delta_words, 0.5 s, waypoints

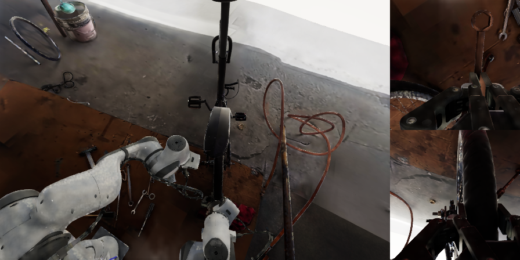R 105 905 173, 13 79 61, -99 9 9, 44. L -66 945 312, 0 100 4, -51 -3 86, 9. Camera 1227, 0 86 51, 100 0 0

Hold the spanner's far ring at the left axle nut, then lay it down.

R right 3 tipaway 0 close 40 L right 31 down 16 away 12 tipnear 2 cw 1 close 9
